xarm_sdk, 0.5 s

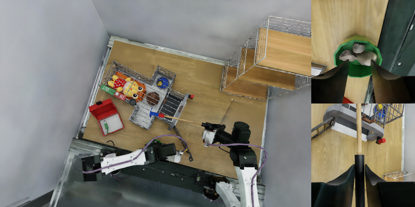R 292 -150 231, 31 75 -59, 88 1 48, 18. L 105 57 81, 2 -31 -95, -100 -10 2, 41. Camera 172 93 1117, 19 4 -98, 23 -97 0
right.set_servo_cartesian([291.7, -150.0, 230.8, 141.2, -40.7, 118.4])
right.set_gripper_position(188)
left.set_servo_cartesian([104.6, 56.8, 80.7, 179.1, -18.4, -84.1])
left.set_gripper_position(428)

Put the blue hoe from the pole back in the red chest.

right.set_servo_cartesian([290.8, -150.3, 230.5, 140.4, -40.2, 119.3])
right.set_gripper_position(0)
left.set_servo_cartesian([138.5, 77.2, 146.3, 187.8, -27.9, -93.7])
left.set_gripper_position(433)
